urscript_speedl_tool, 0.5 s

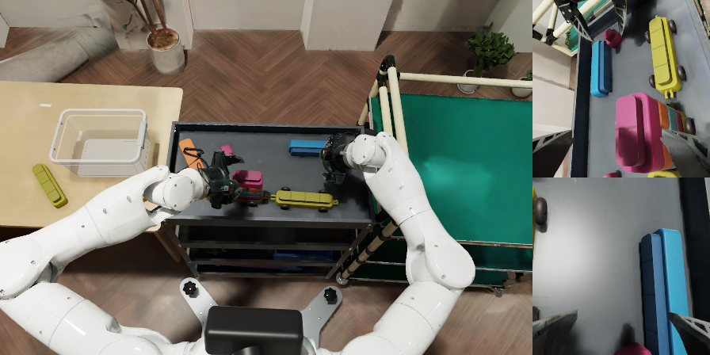R 215 1024 579, -34 87 36, 7 -36 93, 68. L -49 914 470, 58 67 47, -6 61 -79, 67. Camera 1199, 2 89 45, 100 -3 0

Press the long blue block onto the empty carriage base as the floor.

speedl(in_tool([-0.023, 0.082, 0.037, -0.31, -0.26, -0.18]), a=5) # right
rq_move(21) # right
speedl(in_tool([0.094, 0.004, 0.072, 0.18, -0.12, 0.35]), a=5) # left
rq_move(23) # left
